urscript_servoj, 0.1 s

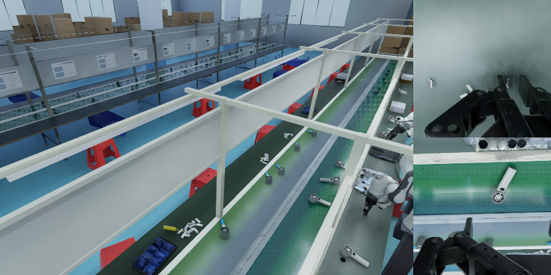R joints -4 -62 -7 -161 -2 125 -8, 345 -273 393, 45 1 -89, 2 100 2, 88. L joints -7 2 21 -170 -11 171 36, 300 313 25, -1 -1 -100, 22 97 -1, 23. Camera 415 2119 1449, 54 -68 -49, -78 -62 0
servoj([-0.0768, -1.0863, -0.1157, -2.8043, -0.0373, 2.1902, -0.1345]) # right
rq_move(0) # right
servoj([-0.1234, 0.0321, 0.3731, -2.9648, -0.1859, 2.9804, 0.6356]) # left
rq_move(189) # left

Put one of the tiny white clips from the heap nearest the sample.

servoj([-0.1267, 0.0552, 0.3487, -2.9559, -0.2429, 2.9908, 0.6695]) # left
rq_move(191) # left
